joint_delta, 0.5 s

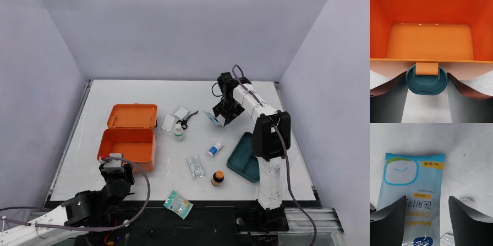R joints 14 128 113 -68 10 64, 437 -195 75, 17 -13 -98, -77 -64 -5, 52. L joints -63 21 15 -32 -57 -34, 185 233 107, 94 1 -33, 1 -100 1, 49. Camera -96 9 839, 56 -2 -83, -2 -100 2

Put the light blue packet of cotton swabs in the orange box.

R486532482511527499499 L506501502496515511456
